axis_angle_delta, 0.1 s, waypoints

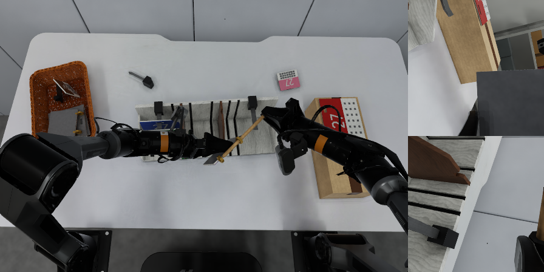R 296 -155 255, 62 67 -41, 29 29 91, 16. L 232 -43 203, 4 -96 -26, -25 -26 93, 88. Camera -5 3 877, 37 -1 -93, 0 -100 1

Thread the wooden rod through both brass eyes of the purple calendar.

right position: -0.4 0.4 0.0; rotation: 0.55 0.55 -0.63 0.2; gripper: 0.0
left position: -0.1 0.0 0.0; rotation: 0.72 0.24 -0.65 0.3; gripper: 4.8
